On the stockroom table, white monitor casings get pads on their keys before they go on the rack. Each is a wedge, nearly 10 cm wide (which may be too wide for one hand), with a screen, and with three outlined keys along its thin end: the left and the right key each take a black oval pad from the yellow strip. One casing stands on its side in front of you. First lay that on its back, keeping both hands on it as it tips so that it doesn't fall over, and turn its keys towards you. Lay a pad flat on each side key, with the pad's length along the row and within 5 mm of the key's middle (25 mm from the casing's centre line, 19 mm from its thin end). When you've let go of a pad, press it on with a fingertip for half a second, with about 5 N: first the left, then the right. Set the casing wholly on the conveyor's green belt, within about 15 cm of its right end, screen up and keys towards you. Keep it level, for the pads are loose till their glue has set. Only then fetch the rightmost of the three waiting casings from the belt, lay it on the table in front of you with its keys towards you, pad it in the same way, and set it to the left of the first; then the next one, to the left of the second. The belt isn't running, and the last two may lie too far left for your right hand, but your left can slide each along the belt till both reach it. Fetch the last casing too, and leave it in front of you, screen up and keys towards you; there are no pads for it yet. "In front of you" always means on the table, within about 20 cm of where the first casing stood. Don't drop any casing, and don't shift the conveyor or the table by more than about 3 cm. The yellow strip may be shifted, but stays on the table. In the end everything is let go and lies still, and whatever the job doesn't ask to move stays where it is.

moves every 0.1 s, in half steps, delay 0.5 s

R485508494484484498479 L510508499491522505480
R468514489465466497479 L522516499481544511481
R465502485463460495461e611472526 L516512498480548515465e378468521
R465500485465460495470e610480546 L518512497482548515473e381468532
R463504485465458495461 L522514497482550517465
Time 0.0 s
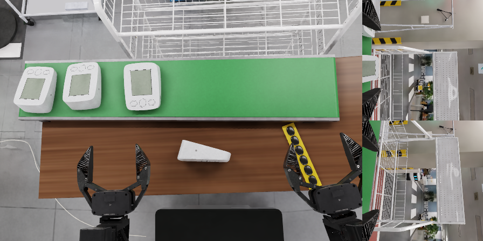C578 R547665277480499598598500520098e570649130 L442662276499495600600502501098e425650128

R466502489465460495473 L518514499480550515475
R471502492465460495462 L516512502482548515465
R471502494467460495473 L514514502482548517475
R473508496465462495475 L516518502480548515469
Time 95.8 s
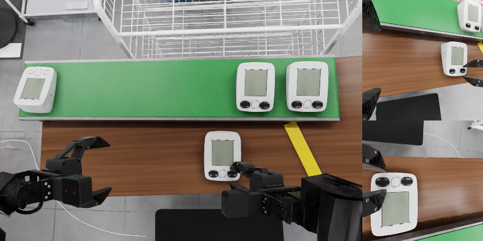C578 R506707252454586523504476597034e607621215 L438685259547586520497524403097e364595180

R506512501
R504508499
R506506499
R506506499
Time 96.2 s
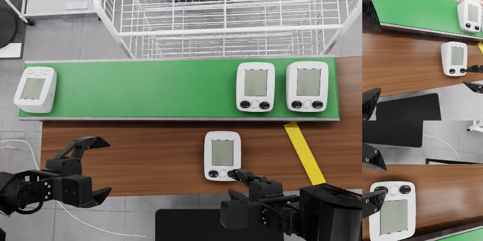C578 R505708248454585524504475597035e607621214 L438685259547586520497524403097e364595180

R506506499
R506506499
R506506499
R506506499
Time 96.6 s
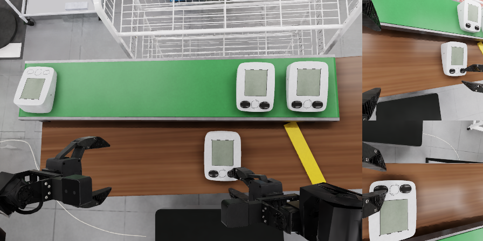C578 R505709249453585524504475597036e607621214 L438685259547586520497524403097e364595180

R506506499
R506506499
R506506499
R506506499
R506506499
R506506499
R505482493
R504460489
R497458496495514509510
R495472505492530515510
R496492503487540518522
R494500503483546521518
R499506506481548523527
R499506506481548523520
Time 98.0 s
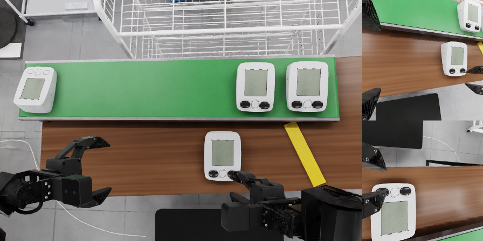C578 R505705246453585523506477597037e608621213 L438685259547586520497524403097e364595180

R503510504482550517527
R500510502482548513520e492538461
R494510501483546509520e481546468
R494510503483548507513
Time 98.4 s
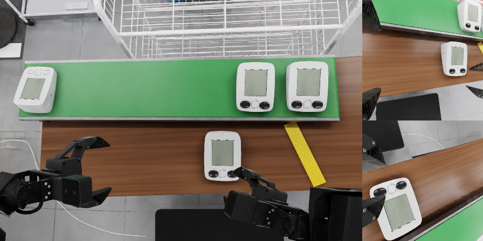C578 R503702247449581529537490593059e610625207 L438685259547586520497524403097e364595180

R492512499482546501507
R494514501483546494500
R490512501482544491500
R492514501482544487500
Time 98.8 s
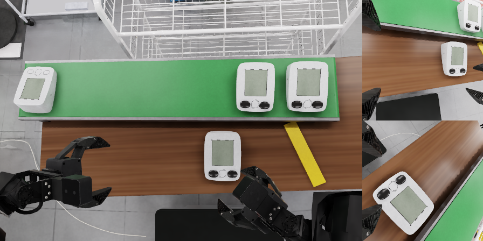C578 R503704248451579537567507574088e609631199 L438685259547586520497524403097e364595180

R490514503484544486500
R488516500481544485500
R490516500482540487500
R490512501484534488500
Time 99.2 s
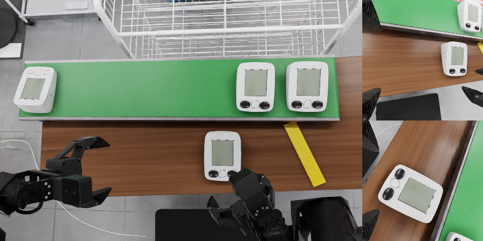C578 R502707248470586541591512541098e600643197 L438685259547586520497524403097e364595180

R496508503491524491500
R513502518500514488500
R509502509499506494500
R505498507
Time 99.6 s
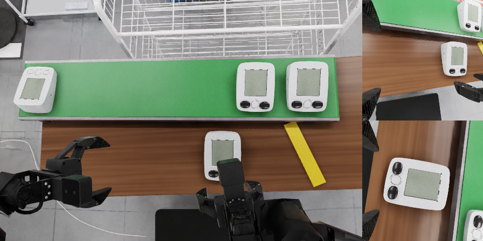C578 R501710249491592537599505512098e588650200 L438685259547586520497524403097e364595180

hold
hold
hold
hold
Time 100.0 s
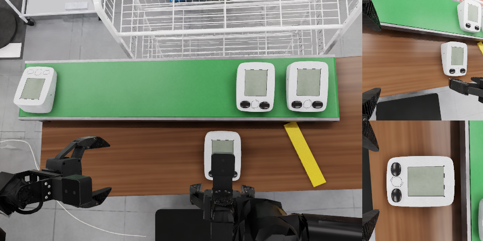C578 R500712249501595531600500496098e584644215 L438685259547586520497524403097e364595180

R501510510
R502522516
R503524520
R501520520e495488519
R500512524e496482525
R503502530
R501498530
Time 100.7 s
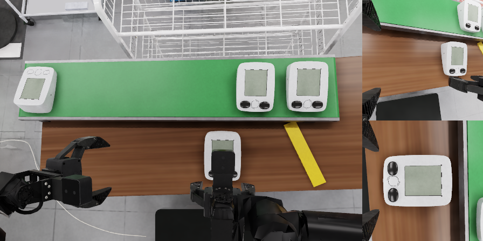C578 R500713250501595531600501496098e584643216 L438685259547586520497524403097e364595180

R498496529
R499492531
R499492533e494476527
R499492533e494472529
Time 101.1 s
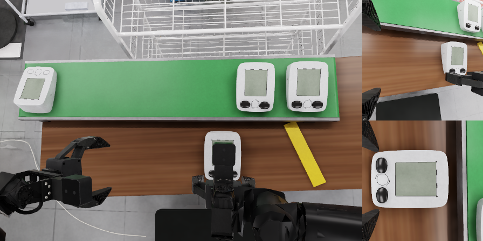C578 R501717254501595531600500496098e583641219 L438685259547586520497524403097e364595180

R499490535
R499490531
R499490531
R498492525
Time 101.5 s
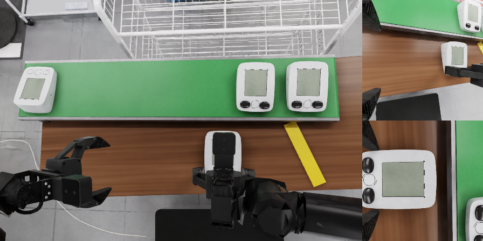C578 R501716259501595530600500496098e583639222 L438685259547586520497524403097e364595180

R499494518e497480519
R497496509502498500487e497480519
R499496506504498497487
R498488500500500500489
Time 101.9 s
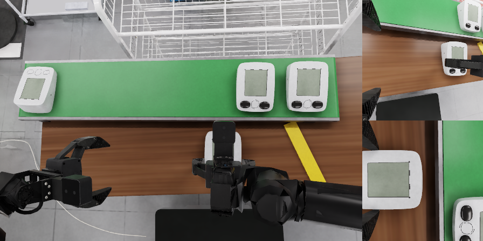C578 R501715265501595530600500496098e582635226 L438685259547586520497524403097e364595180

R498480498500500500489
R496454503502500500489
R495436505e506464523
R488436526e499454533
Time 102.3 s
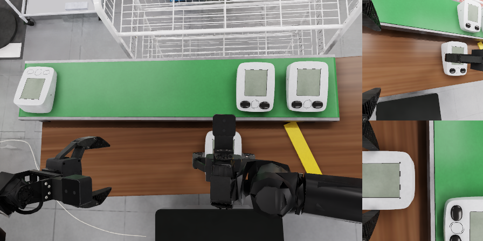C578 R501714268501595531600500496096e582632228 L438685259547586520497524403097e364595180

R488444544
R485464573 L463502520496478501500
R478480596 L427502539490454500500
R479488614 L407498553490444501500
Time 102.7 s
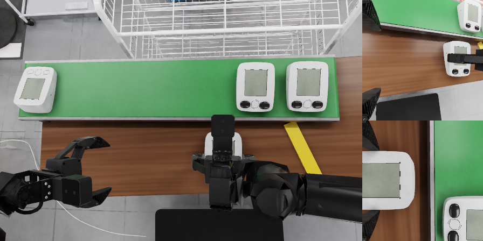C578 R501709267502595530600499496096e582630230 L438685259547586520497524403097e364595179

R477490617e441460537 L409498552490446501500
R479490616e434460534 L409498552490446501500
R483490618 L409500554490446501500
R484498597 L411500552490446501500
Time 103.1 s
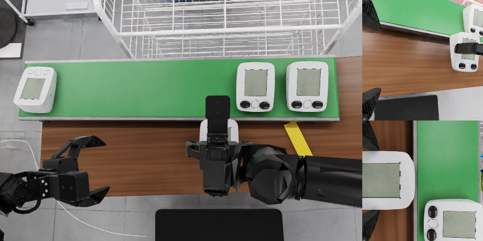C578 R498701277502595530600500496096e578622236 L433686261545586522509520402097e364595179

R488502581 L409502552490446501500
R493514548 L409504552490446500500
R500518524 L407504553488444500500
R499522506 L405506553488444502500
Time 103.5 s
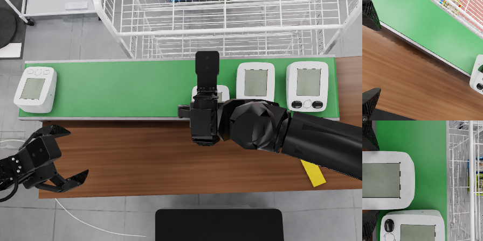C578 R493700299501595531600500497096e566616242 L414686271534589530547512413097e364594180

R498520500 L407508555490446501500
R498514498 L407510551490446501500
R498508498 L407510551488444502500e529530568
R496504499 L426514544492456499500e530530562
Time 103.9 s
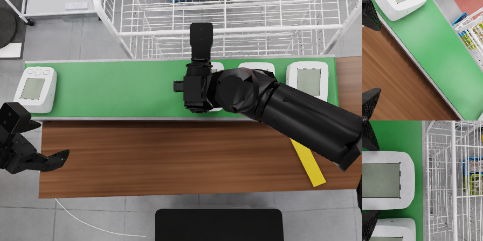C578 R491701313501595532600500496096e554613245 L396688280521592533578505438097e366596187

R496502499 L452526532493466497500
R496502499500498500514 L470528515496482501500
R496502499 L494524511
R495502497 L499514504
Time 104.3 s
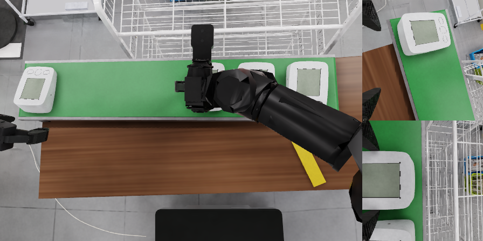C578 R492705314502595532600500495096e553614245 L377690290507595530596502473097e369599199

R495500497 L504506501
hold
hold
hold
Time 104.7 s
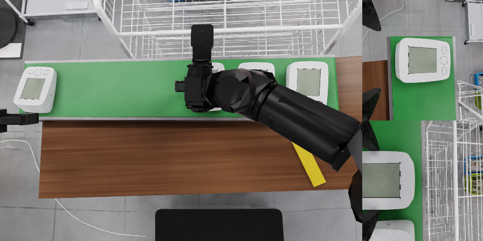C578 R492705314502595532600500496096e552614245 L368695296502596528600501492097e374603208

R500492498 L504512514
R500484498 L506524527
R502476500 L506530529
R505474503 L504528528
R504460501 L500518528500500498500
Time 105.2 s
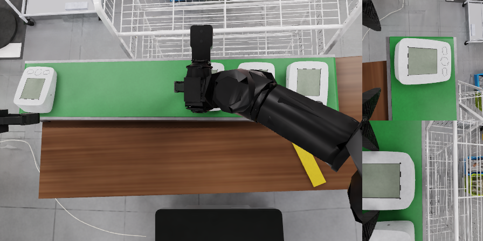C578 R491705314502595532600499496097e552614245 L368696296501596528600501492097e375604209

R506448499 L502512528
R504450501 L498506529
R506460501 L500506528
R507478503 L500504538
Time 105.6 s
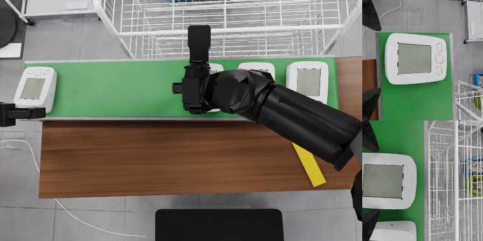C578 R490702312501595531600500497097e553613245 L369701301502596528600501491097e379606214

R505490507 L501506546
R507496505 L500506540
R507496505 L499504531
R507496505 L494500515
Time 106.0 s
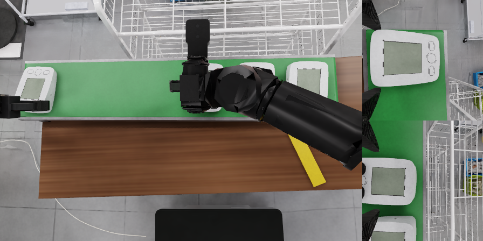C578 R490694311501595531600500497097e556610246 L370704307503596527600499491097e384608221

R507496507 L495498505
R505498505 L494498499
R505500503 L496498501
R502500502 L496498501
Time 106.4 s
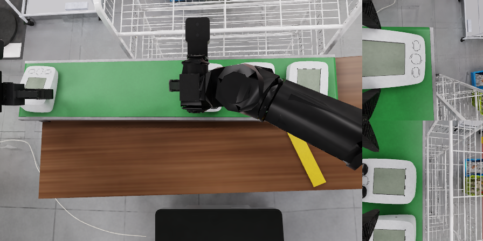C578 R490692311501595531600500497097e557610246 L371705315503596527600499491097e394608230

hold
hold
hold
hold
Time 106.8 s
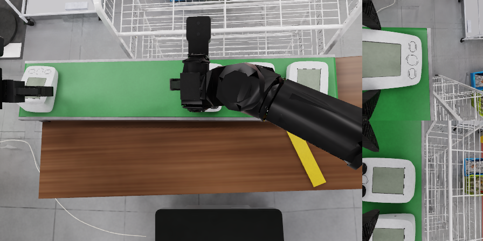C578 R491692311501595532600500497097e557609246 L371706316503596528600499491097e398609233

R534504458 L500498500500500500487
R568508417 L500498500500500500487
R583518394 L511484492500504500489
R577516391 L522468485498508500490
R575514396 L562470468500534498490
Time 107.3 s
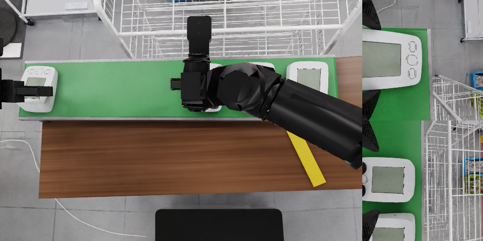C578 R491692311502595532600500496097e560610245 L371705316503596528600500491097e397608232

R575516396 L601480458502560498490
R572520398 L616494440500572500490
R570522402 L624498437500574498490
R567524407 L622494437500574498490
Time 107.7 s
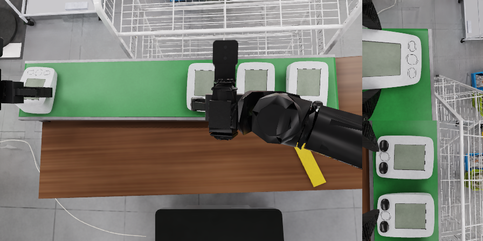C578 R505693297502595532600499495097e578613240 L371704314502596527600500490096e394607230

R565524409 L618492436500574498490
R563526410 L618494438500574498490
R563526412 L614494440500572498490e492504485
R556522419 L615496444500572498490e499510496
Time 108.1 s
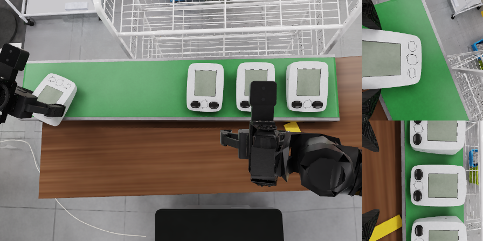C578 R521696278502595533600500496097e598614228 L388700305513596524587501451096e381604218

R550520428 L617500446499572496490
R533514449 L616504450498572498490
R521512462 L613504457498572498490
R507504483 L612502465500572498490
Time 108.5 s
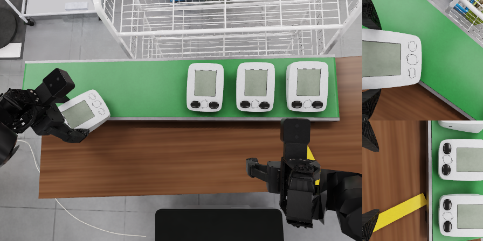C578 R535700261502594533600499496097e611613214 L411699292523596514550501413096e376602212

R500504490 L606504468500570500490
R497502494 L607506472500570500490
R497502494 L605508474500570498490e561526554
R497502494 L603508474500570498490e571528554
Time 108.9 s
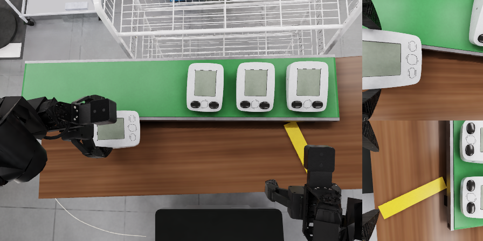C578 R544703250502595532600499496097e618610203 L434700282527596499499500400096e378603215

R497502494 L607508474500570498490
R497502496 L608508476500570500490
L604508476500570500490
L590512482500566500490
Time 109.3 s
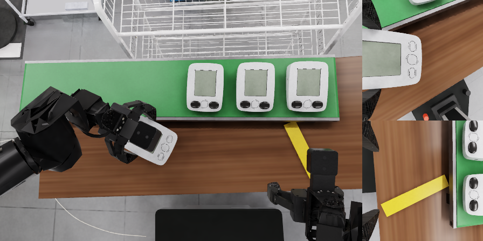C578 R545704249502595532600499496097e619610202 L456701275523596486448500415096e388605225

L579518486500560500490
L557530489500552502490e604530517
L539538492498544502490e598534505
L524532496498526500490
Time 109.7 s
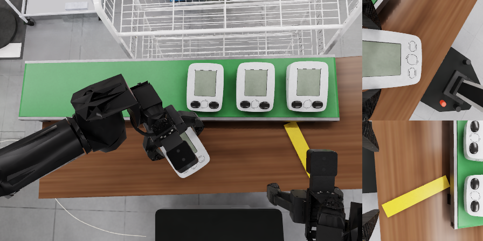C578 R545704248502595532600499496097e619610202 L479703269513596476412500453096e406610237

L512524500500510498490
L502520500
L504518497
L504512497
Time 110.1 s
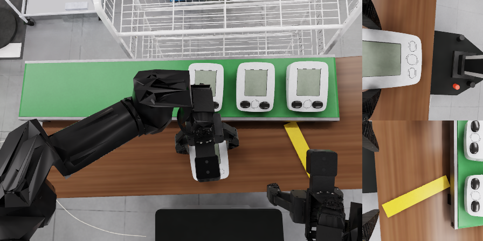C578 R545704248502595532600499496097e619610202 L494709266500596472400500499096e429614243

L504510497
L504504497498500500514
L505500495
L503500495e499512496
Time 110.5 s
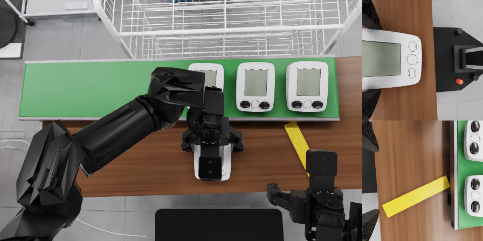C578 R545704248502595532600500496097e619610202 L495713266499596473400500504096e436617243

L503500495e497512494
L505500495
hold
hold
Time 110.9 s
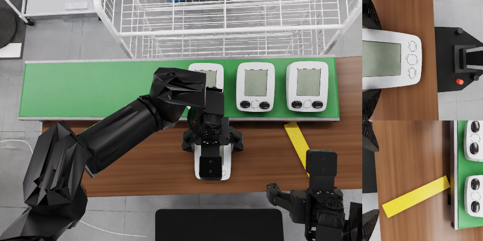C578 R545704248502595532600500496097e619610202 L495714267499596472400500503096e437618243

hold
L502482502
L500464502
L498442510
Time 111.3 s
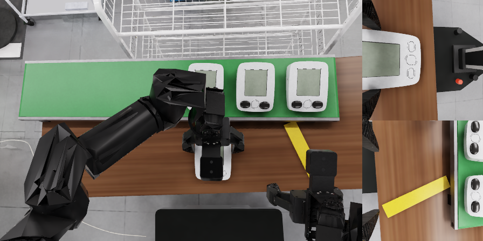C578 R545704248502595532600500496097e619610202 L495714266499596472400500504097e437619242

L494430515
L455440511
L416454505
L389464501
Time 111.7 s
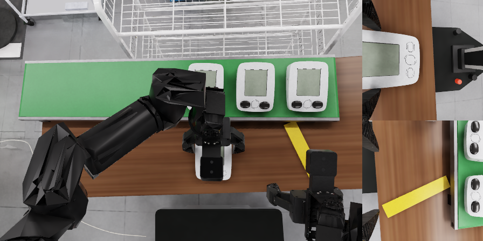C578 R545704248502595532600500496097e619610202 L496712266499596471400500504097e436618243

L392462494e403484474
L400468495e417486472
L414474495
L441480497
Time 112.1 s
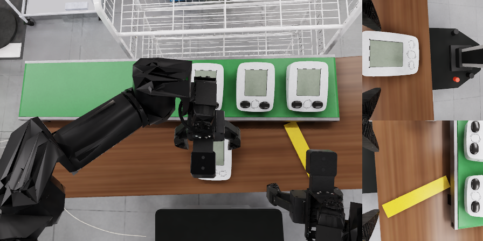C578 R545704248502595532600500496097e619610202 L486699268499596472400500503097e425612243

L462486500
L486494498
L494498501
hold
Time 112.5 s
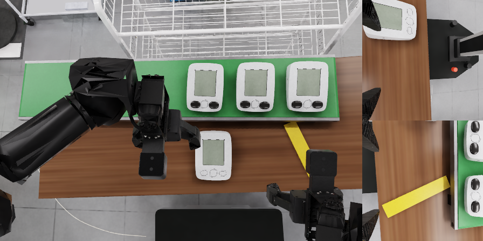C578 R545704248502595532600500496097e619610202 L467694267499596472400500503097e409609239

hold
hold
hold
hold
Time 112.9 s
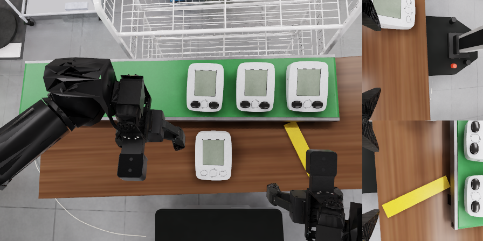C578 R545704248502595532600500496097e619610202 L461691267499596472400500503097e404607237

hold
hold
hold
hold
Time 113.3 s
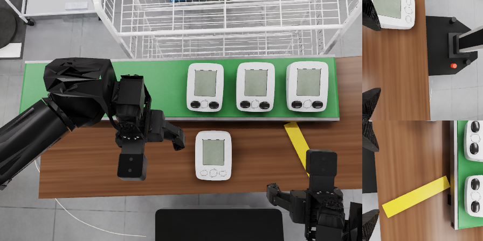C578 R545704248502595532600500496097e619610202 L461691267499596472400500503097e404607237

hold
hold
hold
hold
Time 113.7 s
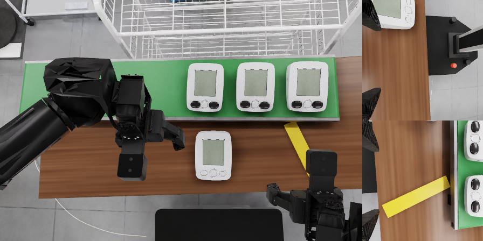C578 R545704248502595532600500496097e619610202 L461691267499596472400500504097e404607237

done
